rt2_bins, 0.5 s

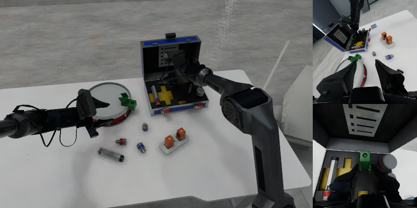R 560 -157 91, 61 0 -79, 11 -99 9, 28. L 350 120 158, 44 -77 -46, -88 -29 -37, 50. Camera -107 13 723, 65 -8 -76, -10 -99 2

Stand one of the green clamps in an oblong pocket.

0 125 128 126 128 128 128 255 128 128 128 128 128 128 124
